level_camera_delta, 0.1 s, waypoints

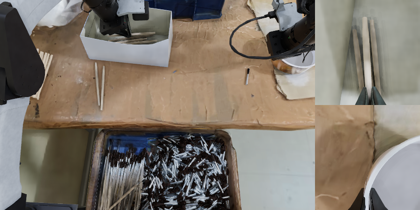R 313 510 373, 4 94 34, 98 -10 17, 6. L -98 509 447, 37 92 7, 8 5 -100, 6. Camera 553, -2 92 39, 100 2 0

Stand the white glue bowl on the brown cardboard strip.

R499497501500501500494 L500504498499500501494
